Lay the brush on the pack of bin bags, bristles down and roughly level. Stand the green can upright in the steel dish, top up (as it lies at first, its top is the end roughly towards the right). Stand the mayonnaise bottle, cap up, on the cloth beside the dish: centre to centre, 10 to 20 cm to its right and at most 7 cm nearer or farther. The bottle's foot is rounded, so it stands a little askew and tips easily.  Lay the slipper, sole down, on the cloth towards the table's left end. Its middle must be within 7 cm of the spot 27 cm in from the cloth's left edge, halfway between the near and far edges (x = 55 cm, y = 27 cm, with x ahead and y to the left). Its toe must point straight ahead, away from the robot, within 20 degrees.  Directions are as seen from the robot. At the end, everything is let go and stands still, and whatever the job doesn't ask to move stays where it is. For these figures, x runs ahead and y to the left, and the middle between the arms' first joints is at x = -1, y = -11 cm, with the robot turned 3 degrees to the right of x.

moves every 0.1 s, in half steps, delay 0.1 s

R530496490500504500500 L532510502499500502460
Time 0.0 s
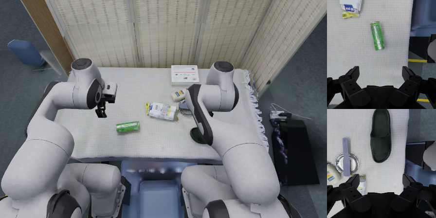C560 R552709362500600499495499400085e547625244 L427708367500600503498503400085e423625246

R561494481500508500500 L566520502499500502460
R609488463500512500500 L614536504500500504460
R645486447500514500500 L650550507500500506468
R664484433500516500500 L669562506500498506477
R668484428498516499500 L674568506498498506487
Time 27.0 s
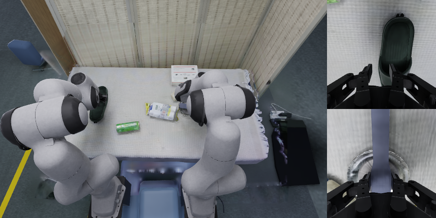C560 R545778410491600500492500400036e545632329 L399755408500597524400500498036e416621308

R501466498
R501432498
R483388495
R464354488497502497490
R414372477497506490490
R371406467497510486490
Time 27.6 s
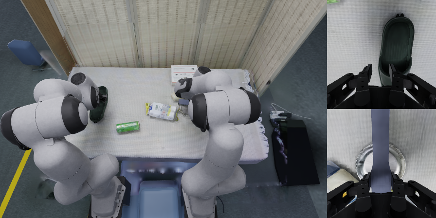C560 R542764411490600502490501400036e545628321 L399755408500597524400500498036e416621308

R341448457496512483490
R328480456493514480490
R335498461493516480490
R344502471493516480490
R385528487494512483490
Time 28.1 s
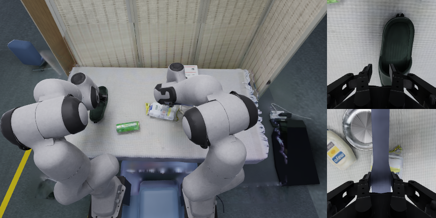C560 R510754403499600501482501402036e538623311 L399755408500597524400500498036e416621308

R421556504495510485490
R466578515496506488490
R494588521495504490490
R504576527498502493490
R504558529
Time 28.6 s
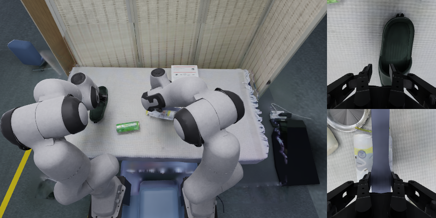C560 R496762399504600498477499403036e532626315 L399755408500597524400500498036e416621308

R503536531
R504520529
R504512529
R504510527
R505510526
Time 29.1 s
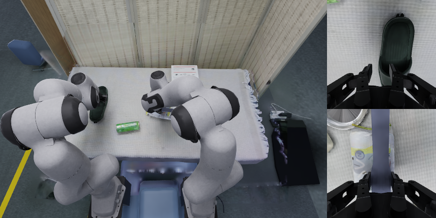C560 R496766399505600497477498403036e530628319 L399755408500597524400500498036e416621308

R505512526
R505512521
R502510516
R501508509
R499502504
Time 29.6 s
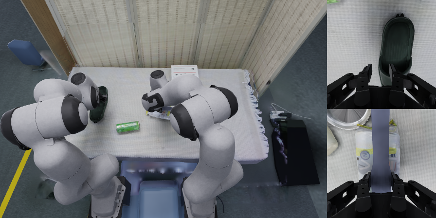C560 R497767402506600498477500403036e530630321 L399755408500597524400500498036e416621308

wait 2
R500498496
R500498496
R500498496
R500498496
R500498496
R500498496
R500498496
R500498496
R500498496
R500498496
R500498496
R500498496
R501498496
R501498496500500500520
R501498496500500500520
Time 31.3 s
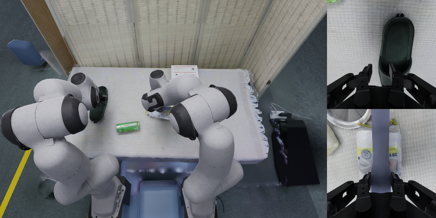C560 R497768403506600498477500403036e530630321 L399755408500597524400500498036e416621308

R501498498500500500520
R501498498500500500513
hold
hold
hold
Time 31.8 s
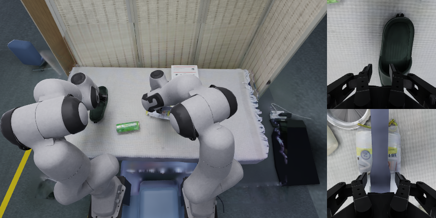C560 R497768402506600498477500403056e530630321 L399755408500597524400500498036e416621308

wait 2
R500470500500500500521
R500440500500500500521
R522414520501490509517
R546398535500482515509
R585432563500468528500
